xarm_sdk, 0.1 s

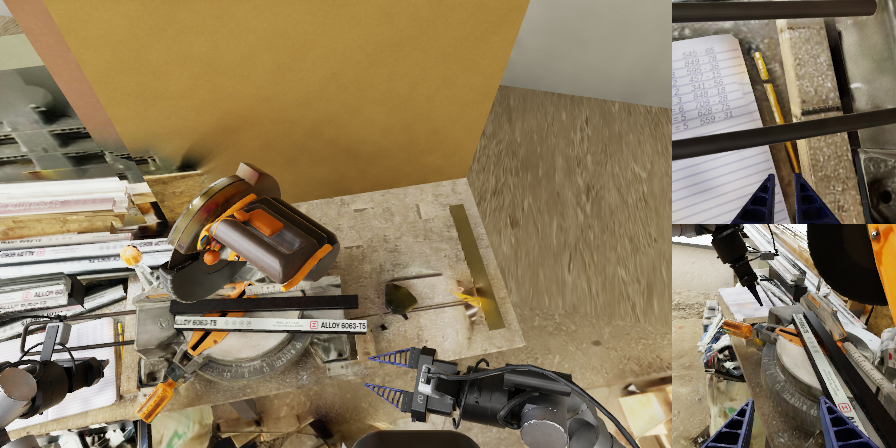R 292 0 277, 25 95 -18, 96 -22 14, 43. L 372 573 66, 53 -20 -82, -2 -97 23, 15. Camera 67 56 1196, 50 0 -87, -1 -100 -1
right.set_servo_cartesian([291.6, 0.3, 277.2, 142.2, -76.7, 114.1])
right.set_gripper_position(352)
left.set_servo_cartesian([372.0, 573.5, 66.2, 164.7, -31.3, 7.1])
left.set_gripper_position(121)

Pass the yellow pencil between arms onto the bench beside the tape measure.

right.set_servo_cartesian([291.6, 0.3, 277.3, 142.1, -76.6, 114.3])
right.set_gripper_position(342)
left.set_servo_cartesian([370.7, 573.7, 63.7, 164.8, -31.0, 7.2])
left.set_gripper_position(123)
